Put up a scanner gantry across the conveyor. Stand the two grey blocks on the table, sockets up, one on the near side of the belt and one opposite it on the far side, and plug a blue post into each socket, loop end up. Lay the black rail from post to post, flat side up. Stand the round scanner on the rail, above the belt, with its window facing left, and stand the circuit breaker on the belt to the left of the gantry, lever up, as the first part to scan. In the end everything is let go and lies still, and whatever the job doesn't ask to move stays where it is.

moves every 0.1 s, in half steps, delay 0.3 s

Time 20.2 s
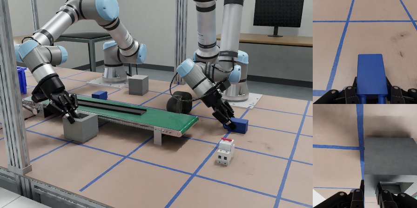C518 R427604524555577467551500586024 L578619546563570467453501412046

R498506501
R498506501
R500502500
R500500500
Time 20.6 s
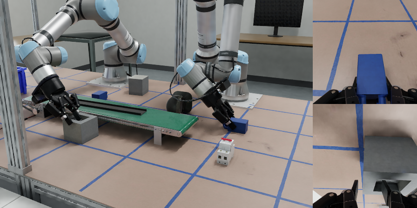C518 R427605524555577468551500586044 L578619546563570467453501412046

hold
hold
hold
R495492503 L498492501
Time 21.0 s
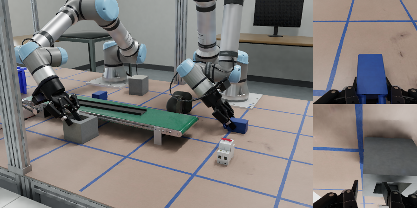C518 R427606525555577468551500586044 L578619546563570467453501412046

R490484506 L496484500
R482470520499498503500 L478464499504500507490
R473456533497494507500 L462446495505500511490
R468448566490484518530 L425424492511500522490
R466444594483474527530 L393408490515500528490
R472450634476458541530 L356400487520500537490
R481458664470446554530 L327398486525500545490
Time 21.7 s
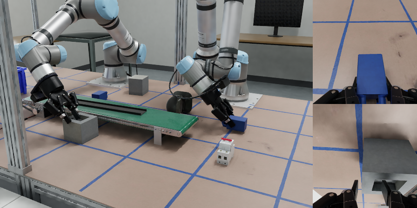C518 R424603527554578468549502587044 L576615546561573468453501412046

R489468689467434565519 L307402487529500551490
R497476706466424570505 L292406486531502554490
R500480715469418575500 L283414487532502556490
R502484722471414576500 L277418488533502557490
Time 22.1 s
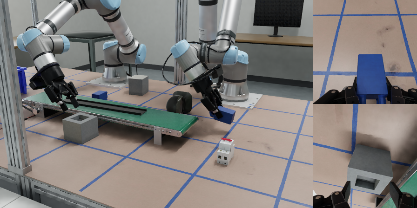C518 R421598541548582468535516592072 L561605544550582474452501412046

R503484723476412576500 L274426486531500558490
R503486723479410576500 L271436485534500559490
R503486723484408578500 L269444486534500559490
R504486725489406577500 L268452485535500561490
